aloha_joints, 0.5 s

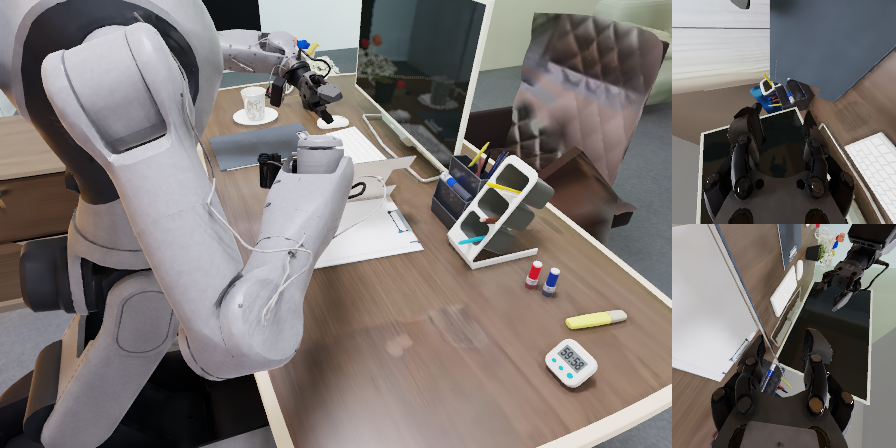R joints -67 -48 41 -123 -149 -32 -17, 316 48 215, 28 87 -42, 13 40 91, 51. L joints 75 -32 -75 -90 140 -1 65, 406 240 239, 26 -90 -35, -10 34 -94, 51. Camera 51 -771 675, 27 76 -59, 94 -35 -1
[1.309, -0.564, -1.309, -1.577, 2.436, -0.016, 1.126, 0.42, -1.163, -0.829, 0.724, -2.148, -2.597, -0.563, -0.292, 0.42]

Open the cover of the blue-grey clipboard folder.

[1.309, -0.564, -1.309, -1.578, 2.436, -0.016, 1.126, 0.41, -1.080, -1.104, 0.625, -2.079, -2.651, -0.690, -0.177, 0.42]
